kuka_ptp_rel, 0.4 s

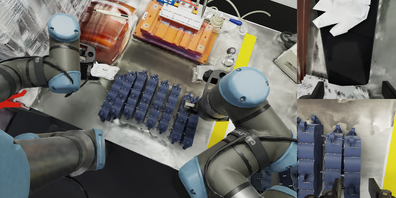R joints -37 -77 -134 -60 92 47, 306 -111 122, 0 0 -100, 10 -100 0, 46. L joints -63 -86 -147 -33 111 98, 302 419 44, -12 32 -94, -94 -35 0, 87. Camera 153 11 756, 21 8 -97, 38 -93 0

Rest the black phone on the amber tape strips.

R: PTP_REL {A1 -1.33, A2 -1.63, A3 0.85, A4 0.70, A5 -0.06, A6 -1.01}
R: GRIP(5.9)
L: PTP_REL {A1 0.39, A2 -1.44, A3 0.04, A4 1.30, A5 -0.25, A6 0.04}
L: GRIP(87.6)
